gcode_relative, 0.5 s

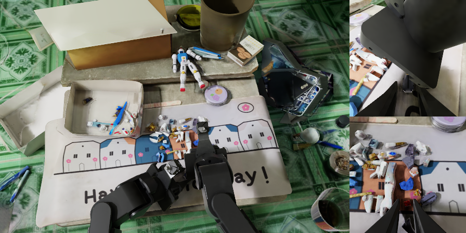R 551 -10 13, 64 10 -77, 17 -99 1, 20. L 485 32 15, 47 -73 -50, -84 -54 0, 30. Camera 250 55 787, 47 0 -88, 0 -100 0

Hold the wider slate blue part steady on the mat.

T1 G91 G1 X0.9 Y0.9 Z1.0 A0.5 B0.0 C0.0 S1.6
T2 G91 G1 X-0.4 Y-0.6 Z-0.2 A-0.5 B-0.1 C0.0 S11.7
